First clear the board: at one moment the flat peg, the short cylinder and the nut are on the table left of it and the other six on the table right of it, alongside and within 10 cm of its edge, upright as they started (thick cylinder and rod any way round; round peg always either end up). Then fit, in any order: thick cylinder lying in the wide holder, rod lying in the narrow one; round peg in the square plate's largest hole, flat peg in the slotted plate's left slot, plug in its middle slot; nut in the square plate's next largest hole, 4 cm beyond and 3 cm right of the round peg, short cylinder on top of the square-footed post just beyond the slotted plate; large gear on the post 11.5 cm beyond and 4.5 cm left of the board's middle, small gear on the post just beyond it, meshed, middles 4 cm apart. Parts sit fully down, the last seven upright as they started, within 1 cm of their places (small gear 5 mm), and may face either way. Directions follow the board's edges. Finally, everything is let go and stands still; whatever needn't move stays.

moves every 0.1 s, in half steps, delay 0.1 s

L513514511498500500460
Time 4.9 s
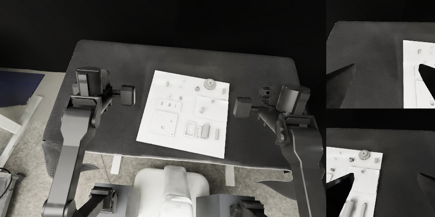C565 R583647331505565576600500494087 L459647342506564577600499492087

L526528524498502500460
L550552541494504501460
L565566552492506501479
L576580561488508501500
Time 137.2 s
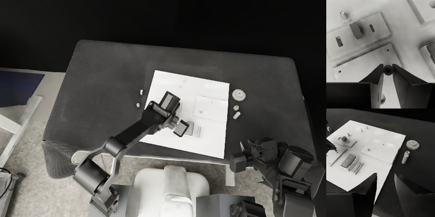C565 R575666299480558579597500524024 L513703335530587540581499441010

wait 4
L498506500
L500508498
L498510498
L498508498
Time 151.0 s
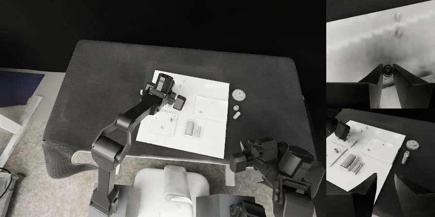C565 R575666299480558579597500524024 L511705368531574560589500454011

L498504502
L500506498
L504502498
L500504500
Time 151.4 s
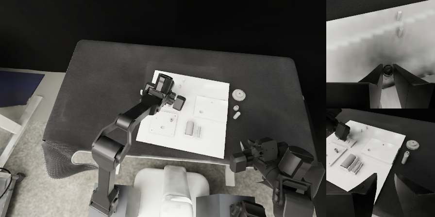C565 R575666299480558579597500524024 L511705368531574560589500454011

L498504500
L498502502
L504504498
L502504500
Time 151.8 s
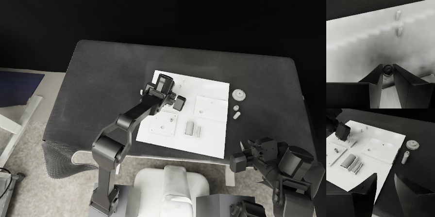C565 R575666299480558579597500524024 L511706368531574560589500454011

L500506502
L498504502
hold
hold
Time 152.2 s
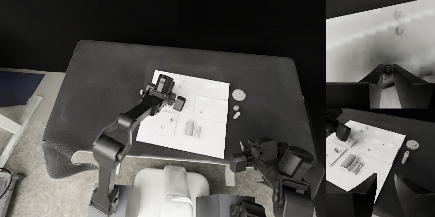C565 R575666299480558579597500524024 L511707368531574560589500454011

hold
L500500500498498500515
L502502500498500500515
L500500502500500500510
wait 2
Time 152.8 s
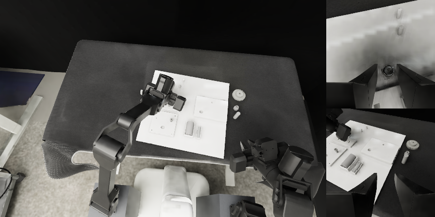C565 R575666299480558579597500524024 L511707368530574559589500454025

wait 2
L495486492
L494476484
L486462483
L478460480
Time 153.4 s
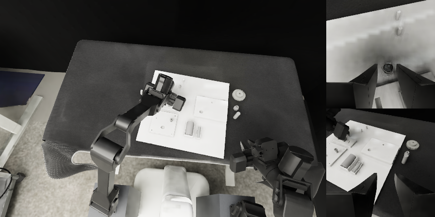C565 R575666299480558579597500524024 L510703367530574559589500454025

L451474495498492500500
L427490509494484503500
L399504518488476503500
L389506519486470503500
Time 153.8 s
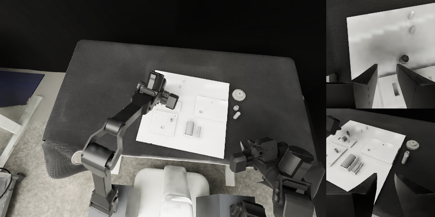C565 R575666299480558579597500524024 L499700366525577559592500461025

L401502520490474503500
L417502516492480503500
L447500511496488502500
L464500506496494502500
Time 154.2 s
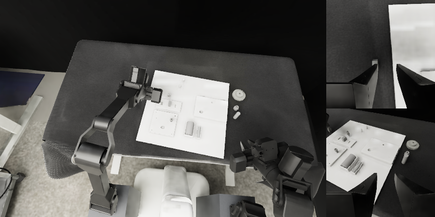C565 R575666299480558579597500524024 L481700369514581557597499477025

L484500504
L494500503
hold
hold
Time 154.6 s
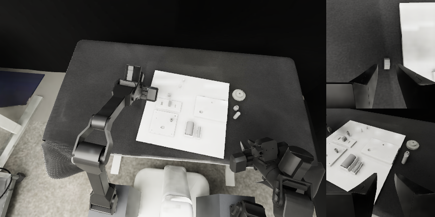C565 R575666299480558579597500524024 L477700370512582556598500479025

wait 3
L503516506
L505528514502498500500
L506538516
L505540514
L503530512
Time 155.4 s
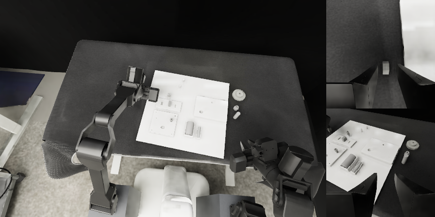C565 R575666299480558579597500524024 L478706372512581557598500479025

L503520508
L500506504500498498480
L500502502500500498480
L500502500500500500493
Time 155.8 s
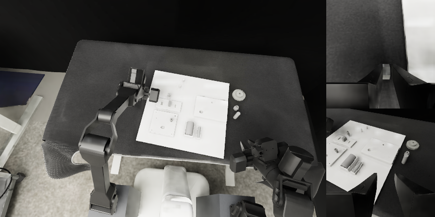C565 R575666299480558579597500524024 L479709374512581557598500479009

hold
hold
hold
L498484496
L504460496
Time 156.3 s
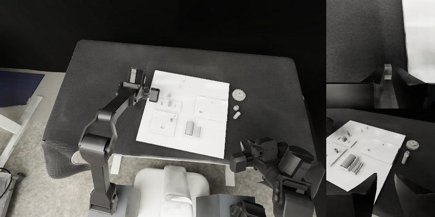C565 R575666299480558579597500524024 L479709374512581557598500479007

L513464491
L521478486
L515492490
L506498495
